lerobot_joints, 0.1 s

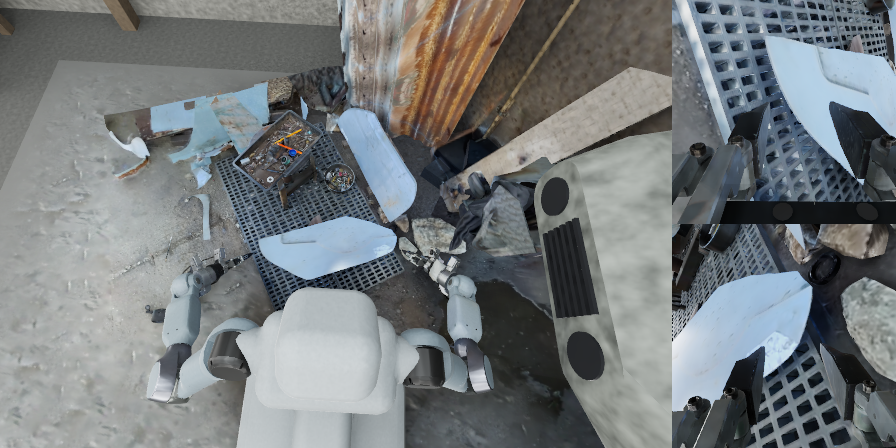R joints -72 52 26 67 53 -29 -42, 427 -322 81, 59 59 -54, 10 -72 -68, 42. L joints 88 -51 -42 -78 -61 40 35, 363 374 110, 58 -54 -61, 9 -70 71, 42. Camera 22 -4 1501, 34 0 -94, 5 -100 2
{"right_j1.pos": -71.6, "right_j2.pos": 52.5, "right_j3.pos": 26.5, "right_j4.pos": 66.6, "right_j5.pos": 53.1, "right_j6.pos": -29.0, "right_j7.pos": -41.8, "right_grip.pos": 41, "left_j1.pos": 88.1, "left_j2.pos": -50.6, "left_j3.pos": -42.2, "left_j4.pos": -77.8, "left_j5.pos": -61.1, "left_j6.pos": 40.4, "left_j7.pos": 35.5, "left_grip.pos": 41}

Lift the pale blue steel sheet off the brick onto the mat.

{"right_j1.pos": -69.9, "right_j2.pos": 53.5, "right_j3.pos": 25.4, "right_j4.pos": 64.7, "right_j5.pos": 52.3, "right_j6.pos": -28.5, "right_j7.pos": -41.9, "right_grip.pos": 41, "left_j1.pos": 86.6, "left_j2.pos": -51.2, "left_j3.pos": -40.6, "left_j4.pos": -76.5, "left_j5.pos": -60.5, "left_j6.pos": 39.8, "left_j7.pos": 35.3, "left_grip.pos": 41}
